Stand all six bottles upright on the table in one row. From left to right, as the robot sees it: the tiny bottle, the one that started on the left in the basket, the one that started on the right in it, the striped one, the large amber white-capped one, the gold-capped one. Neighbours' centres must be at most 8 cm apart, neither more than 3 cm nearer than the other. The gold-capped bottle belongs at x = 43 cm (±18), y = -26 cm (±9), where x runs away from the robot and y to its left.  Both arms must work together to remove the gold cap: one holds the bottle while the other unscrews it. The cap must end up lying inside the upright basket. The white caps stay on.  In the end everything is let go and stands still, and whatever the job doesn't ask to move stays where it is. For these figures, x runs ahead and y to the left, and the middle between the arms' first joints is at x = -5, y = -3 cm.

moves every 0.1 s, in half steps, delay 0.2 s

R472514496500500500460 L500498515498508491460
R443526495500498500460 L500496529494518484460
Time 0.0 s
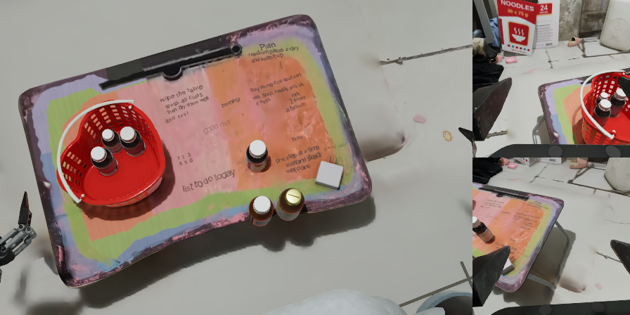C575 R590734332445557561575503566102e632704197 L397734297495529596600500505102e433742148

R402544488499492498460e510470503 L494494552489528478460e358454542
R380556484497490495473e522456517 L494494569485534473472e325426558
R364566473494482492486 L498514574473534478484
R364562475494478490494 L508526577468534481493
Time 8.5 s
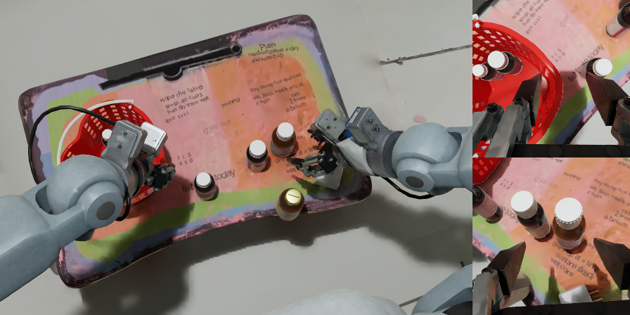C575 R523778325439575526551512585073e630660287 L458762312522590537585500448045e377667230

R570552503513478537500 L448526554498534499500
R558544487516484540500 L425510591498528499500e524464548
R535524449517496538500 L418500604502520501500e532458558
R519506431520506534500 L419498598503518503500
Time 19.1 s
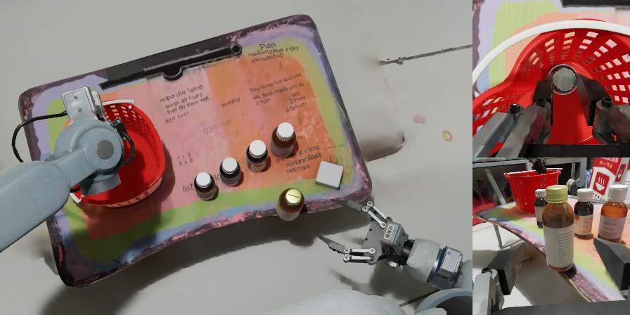C575 R533782295411517543543500590073e646697236 L429778335486591540594500533022e382672245

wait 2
L511478489500504500490
L522456479500506500490
Re495510459 L542424466502510501490
Re492514446 L552404452502514501490
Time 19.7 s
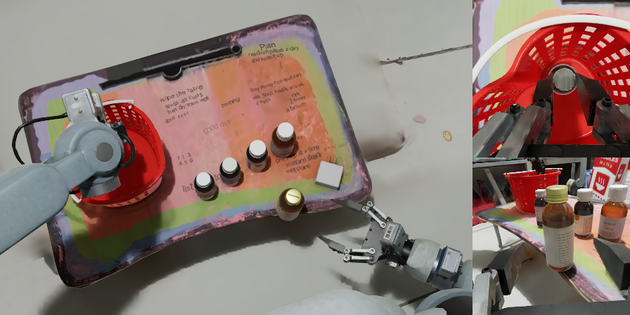C575 R533782295411517543543500590073e645697234 L431774332486591539595501531022e381671243

R503498505 L561404436502516499490e484488454
L560414425502516499490e482498453
R499500496e489514449 L565436406501516498490
Re485520434 L563448399502516501490
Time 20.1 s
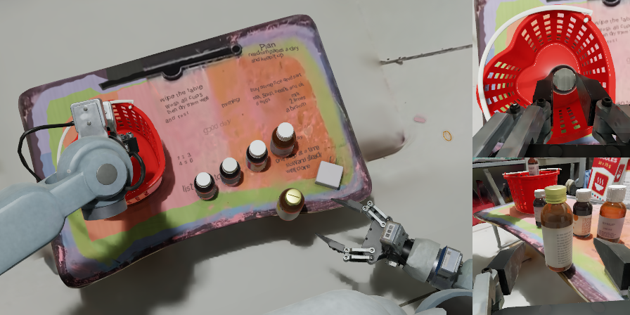C575 R533782295411517543544500590073e644699229 L441757319490591540597501523022e379667236

R503498505 L565482398502518501490
L571508401502522499490e493514488
R481512507e478542451 L561560444500522500490e501538525
R464526517e467572445 L552600491498520499490
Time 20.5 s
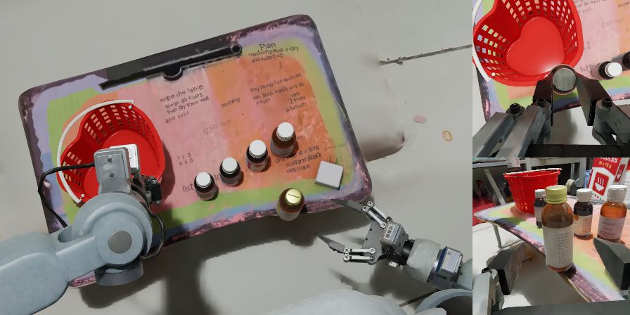C575 R532783295411518542543500590073e642704223 L455753299496590544600501508022e378669233

R444528537 L541620515494516498490
R427532540 L529620531494512498490
R430520535e457588484 L517598528496508501490
R440512529e457574482 L511578520496504501490e514552531
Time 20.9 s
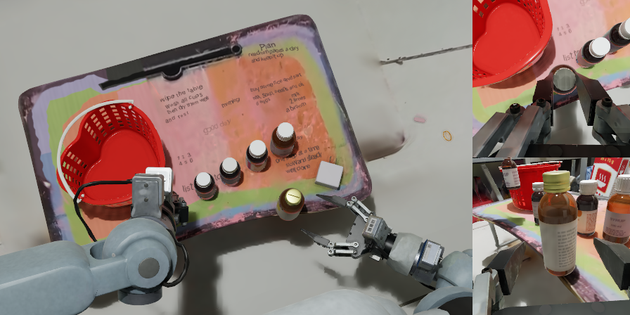C575 R522789300411518543543500590073e638715219 L463772303502590544600500497022e380677241

R459506522 L509558513e508546517
R469504514 L505548505
R482504505500500500460 L504534501
R489500501499500502460 L501526498
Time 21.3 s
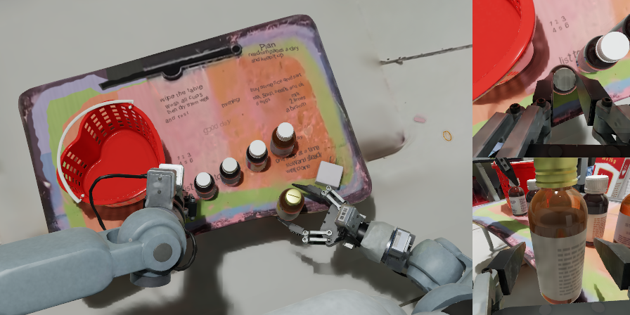C575 R514791304411518543543500590073e632725219 L465784306502591542600500495022e382685246

R494498500498500501460 L502514499500502500514
R494498500498500501460 L502506501500502500513
R494498500499498502460 L502504499500500500510
R496498501499498502460
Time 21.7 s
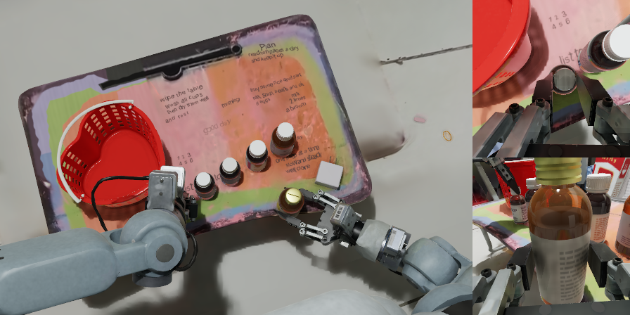C575 R513791305412518543544500590048e632727219 L465787306502591542600500494031e383687247

hold
Re492506490
Re494504490
hold
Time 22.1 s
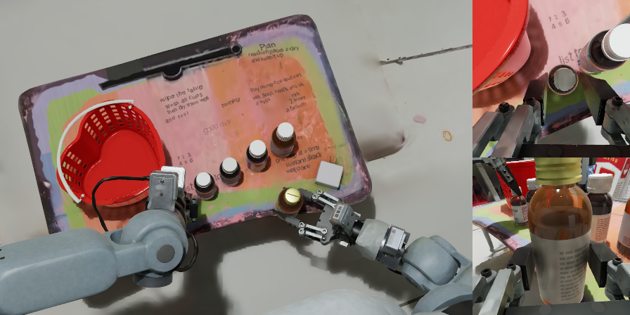C575 R513791305411518542543500590048e631728218 L465788306502591542600500495033e383687247

hold
hold
R494472500 L500476500
R489444503 L500452500
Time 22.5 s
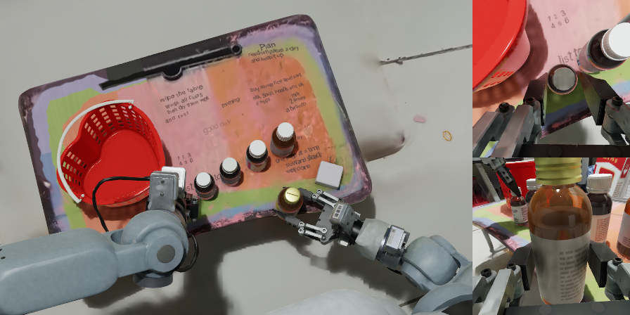C575 R512791305411518542543501590048e631727218 L465787305502591542600500495033e382686245

R468402510504498499490 L509420521521510485515
R455378515505494497490 L518404534539518471515
R440370531509488496490 L510420548539534486510e461502392
R435382549512486493490e502524561 L510440571538548504500e481506433
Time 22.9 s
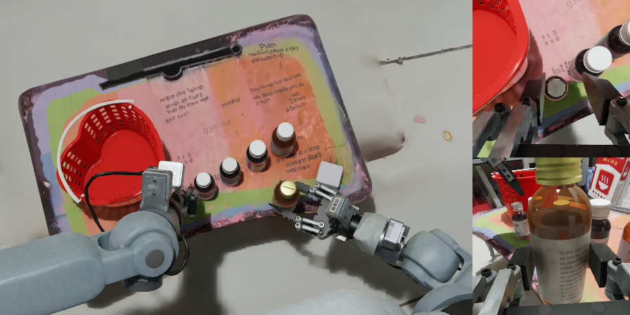C575 R508776307411520541542499591048e633725221 L467774310515583554599491487045e379684238

R430416580517482490490e480560596 L503452582532552521500
R426444602520478489490 L495458578524556534500
R430480620521478485490 L499458572516558540500
R431500622521476485490 L493464562509554544500
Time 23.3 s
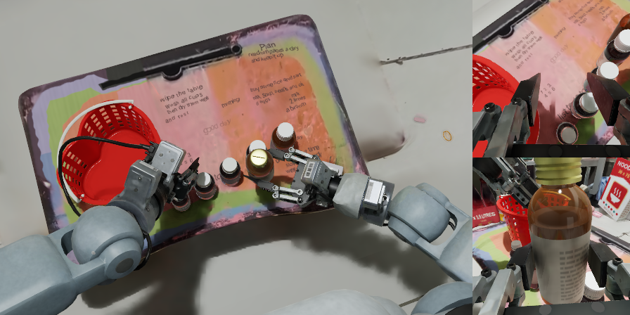C575 R494761321408524531529488595048e630731238 L471763324531572562584510447048e376680230

R431530614522474481490 L497466555505550543500
R433552608523472477490 L495468548502546540500e545398564
R441568586522472479490 L495474542499542535500e553392558
R449576571522474481490e415524591 L488476538499536533500
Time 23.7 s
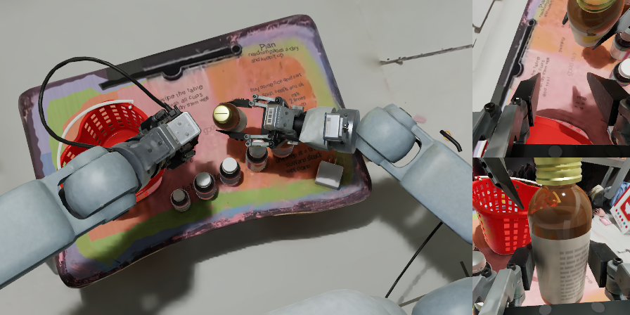C575 R480767342407534516506470595048e617742266 L472757333532580551550532420048e382667241

R465564544512480485490e434516559 L490482530499528527500
R478542529507488489490 L496484524499522520500e550430530
R491518516505494495490 L494490515499512510500e533452515
R495504505 L489494509
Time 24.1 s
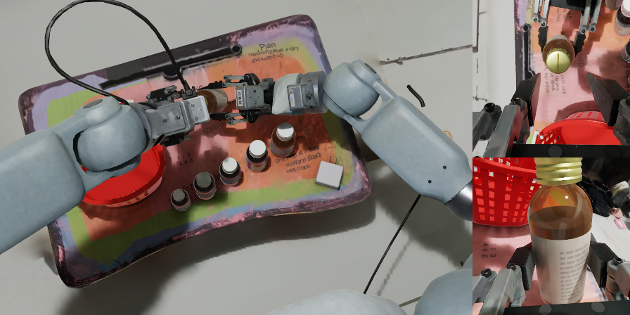C575 R473780351410543507488460591048e604746280 L472754339527586543523537410048e390652249

L493500502
R498496501
R498496501
R498496501
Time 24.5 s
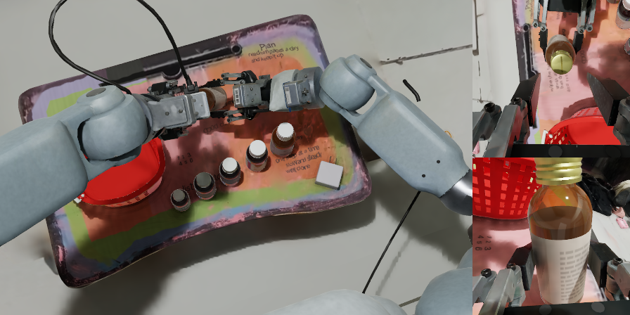C575 R472781352410544506487459590048e603746282 L471754340526587543521538410048e393648251

R498496501
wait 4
L506516510
L511534520
L515546521
L515546521e530504541
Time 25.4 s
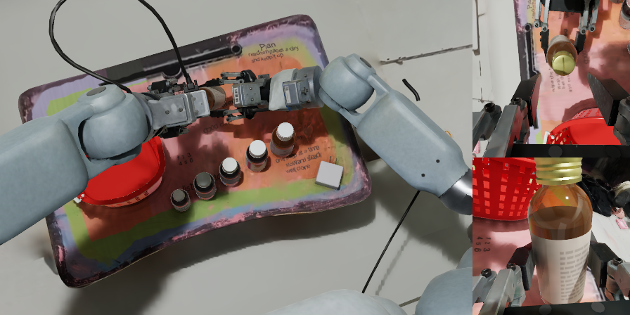C575 R472781352410544506486459590048e603746282 L472756342526586543521539410048e395649253

L510536515e530492533
L503526511
L500512508499498502460
L504508501500500500460
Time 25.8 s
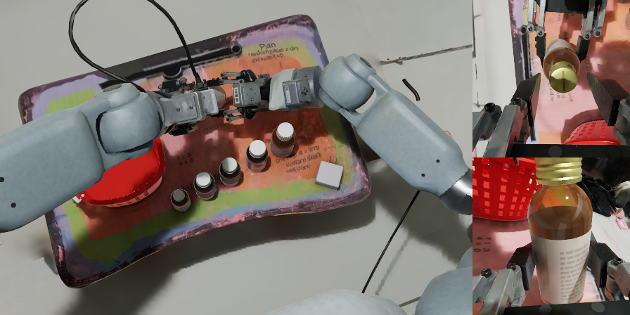C575 R472781352410544506487459590048e603746282 L474763345526586543521539410048e399650259

L502506499500500500464e515484506
L502504501500500500472e519478507
L500500500494478490472
L500500500487454478472
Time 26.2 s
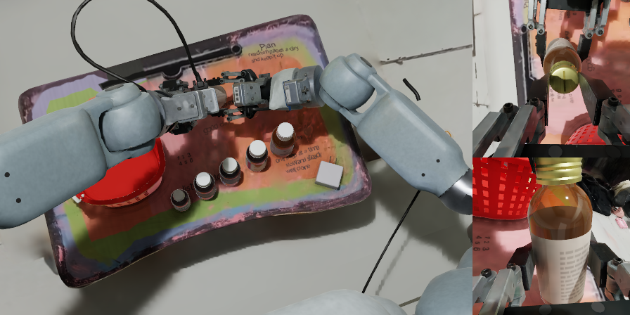C575 R472781352410544507487459590048e603746282 L474764345526586543522538410029e399650260

L500500500480434466490
L502500501478422461490e477540494
L502502501476418458490e483532495
L502502501476420460490
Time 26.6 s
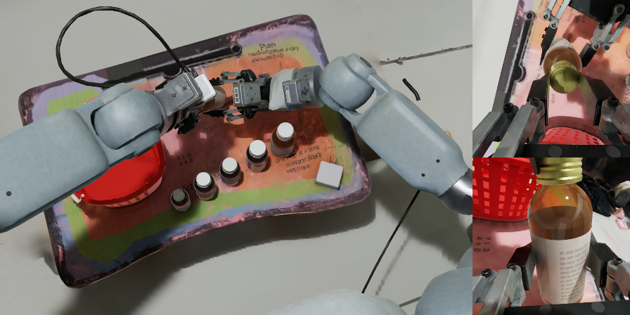C575 R472781352410544506487459590048e603746282 L474764345525587543568516428029e396656259

L502500501476418460490
L502498501476418458490
L502496499479426463490
L502496499482434468490
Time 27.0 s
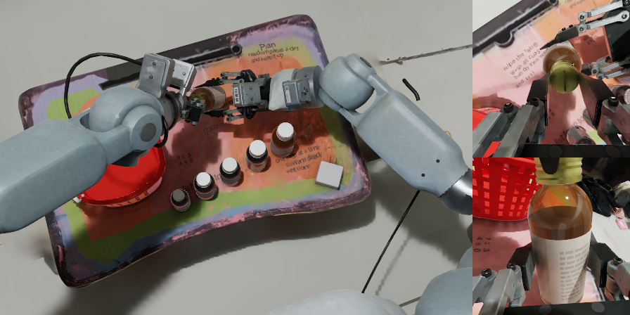C575 R472781352410544506487459590048e603746282 L474764345525587543596480482029e392663257

L502492494489460480490e482542489
L498488491494482490490e481540485
L497476487497492495490
L495468482
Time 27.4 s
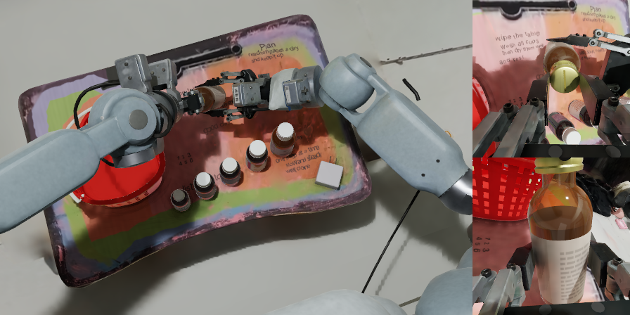C575 R472780352410543506487459590048e603746282 L473762344526587543592465515029e389668255

L494470484e487508480
L493480488e488520484
L500494492
L504502495
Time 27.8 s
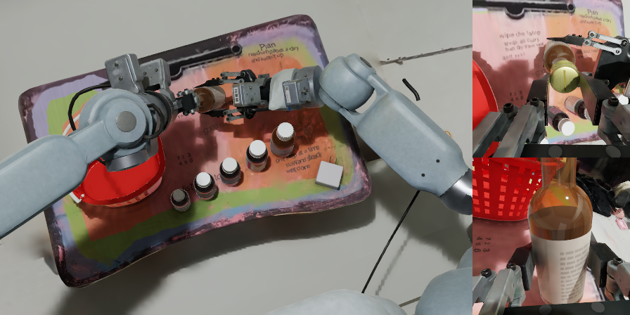C575 R472780352410543506487459590048e603746282 L471756342525586543592465516029e386670251

L501504496
L501504496
L501504496
L501504496
L501504498
hold
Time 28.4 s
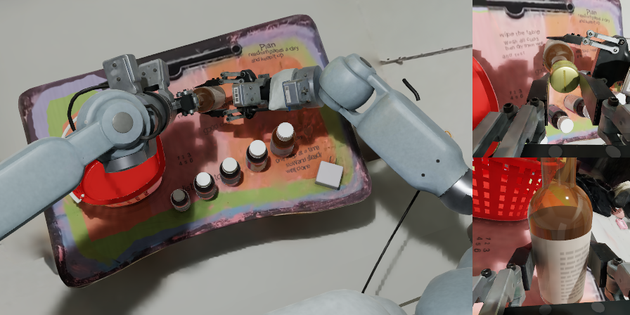C575 R472780352410543506487459590048e603746282 L472756341526587543592465517029e385672251

hold
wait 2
R530502512493500502490 L475498487499502504490
R558504524488498507490 L451494474496504505490
R606510537481500509490 L416514465494506509490
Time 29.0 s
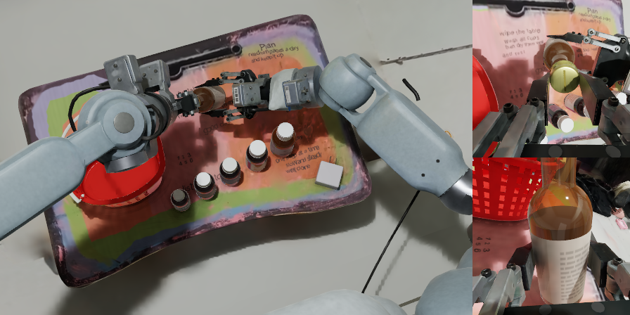C575 R473780351409542504486461591048e604745282 L471756340525587542593466516029e384672248

R634510535474498512490 L397536459491510512490e466530437
R648512520472498511490 L400568458488508513490e471544446
R647512501470500512490e535486478 L414588464491506512490
R645512479472498511490e539484471 L432604461489508511490
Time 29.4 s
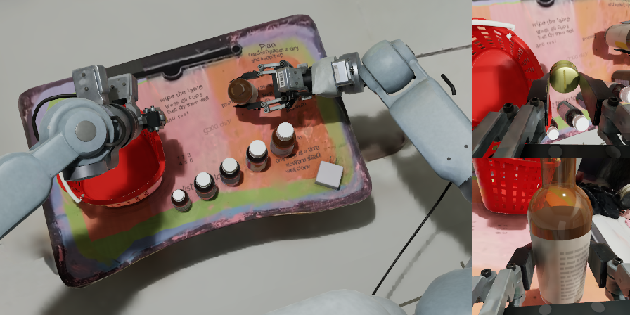C575 R500780355405531493485478597048e610741280 L450765332519592535597476511029e379675239

R641510468472498511490 L439614458487508511490
R596520460475500510490 L454614465489508509490
R552536452479500509490 L462612471492504508490
R516544457486498506490e508496494 L481592480495502503490
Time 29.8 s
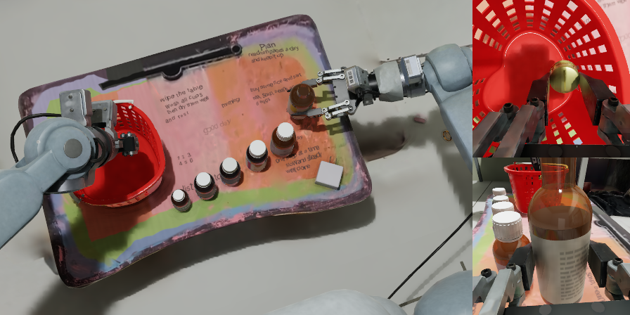C575 R522781349403522487485494599048e616739277 L439784326514595529599484506029e378682236

R502546478491500502490e500494508 L495574488
R501538490 L499552496e509502521
R500526500 L499538496e508492523
R499514502500500500517 L496516499498500501514
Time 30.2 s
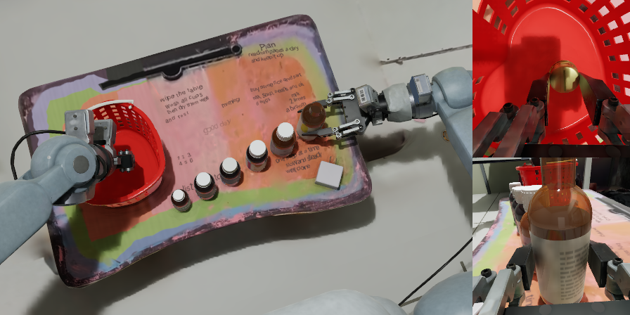C575 R524790343403518484484500599048e617739275 L437799324513595527599485505029e379686238

R500506500500500500517e506484514 L496506501499500502514
R502502501500500500514e509482513 L498500501500500500511
R505508495499498498505
R502504499
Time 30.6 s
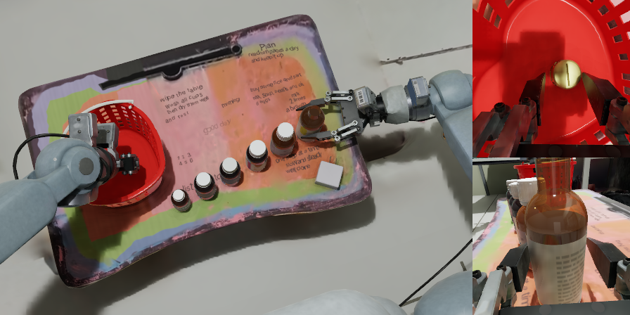C575 R524791343403517485484500599062e616739277 L437801324513596527599485505041e380685240

hold
hold
hold
hold
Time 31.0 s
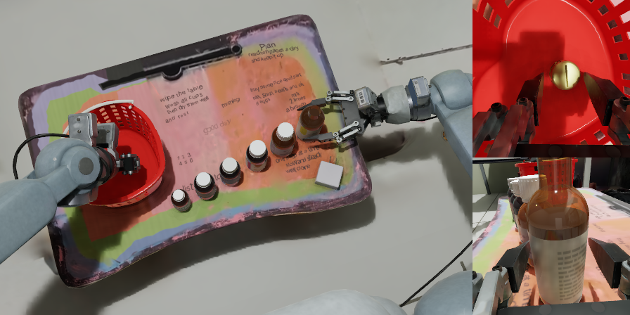C575 R524791343403517484484500599063e617738277 L437801324513596526599485505041e379685240

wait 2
R530494504 L500476500
R558490510 L500450500
R586476519502514499500 L497410503504500501500
R593460523502524499500 L494386498508500500500
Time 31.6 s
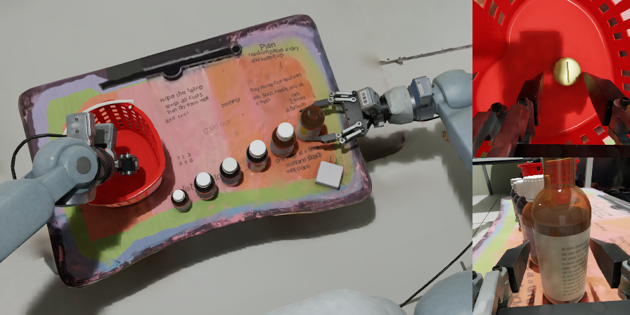C575 R529790343403517483483501599063e619735276 L436797323513596526599485506041e378683237

R575466508501522498500e565438460 L483376493515502498500
R543474501500520500500e553446467 L475378485519502497500
R517490490498508499500 L474392482519500497500
R503500488 L481404485518502497500
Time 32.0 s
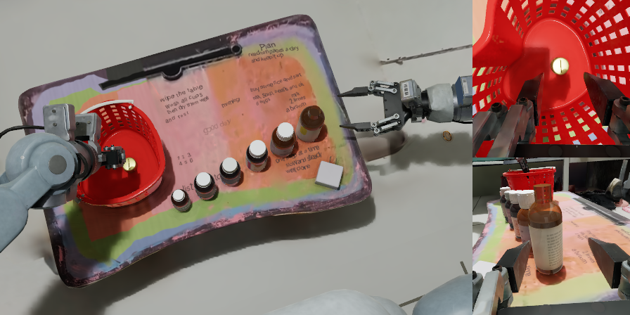C575 R545783347402518501501500600063e629727271 L431771321514593535598483505041e375676222

R499498498 L489430489513502497500e495482441
L491452494509500498500e500482461
L497478495
L501494498
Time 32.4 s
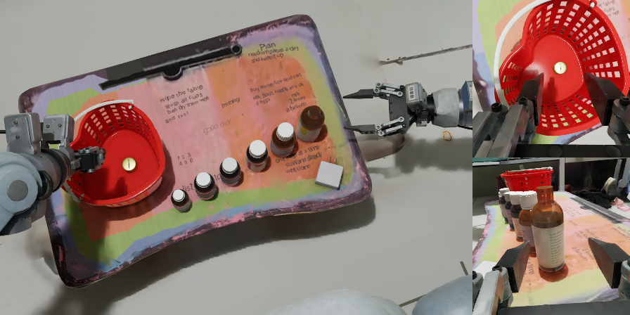C575 R545783347402518501501500600063e631725269 L428759318515589542598481503041e373674210

hold
hold
hold
hold
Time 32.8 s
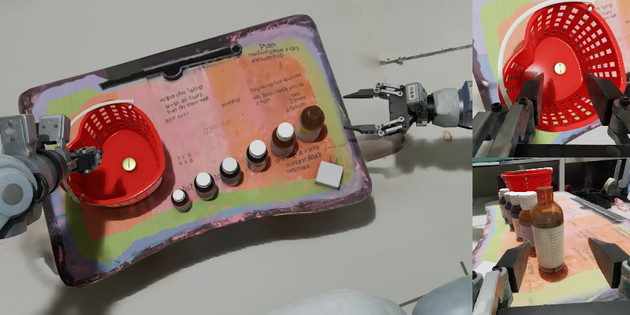C575 R545783347402518501501500600063e631725269 L428758318516589542598481503041e373673209

hold
hold
hold
hold
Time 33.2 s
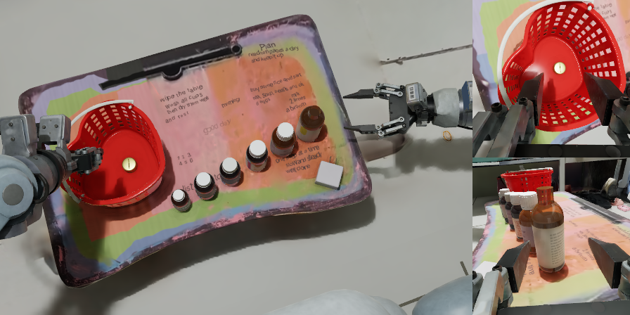C575 R545783347402518501501500600063e631725269 L428758318516589542598481503041e373673209

hold
hold
hold
hold
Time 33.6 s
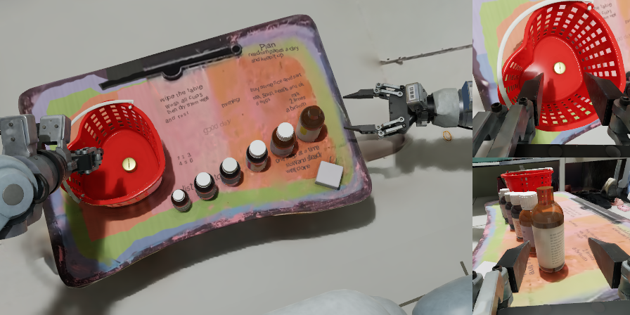C575 R545783347402518501501500600063e631725269 L428758318516589542598481503041e373673209

hold
hold
hold
hold
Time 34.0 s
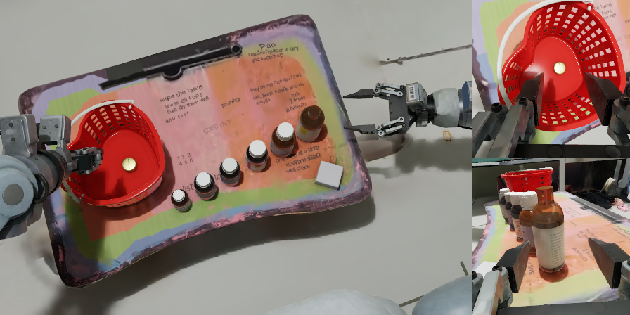C575 R545783347402518501501500600063e631725269 L428758318516589542598481503041e373673209

done
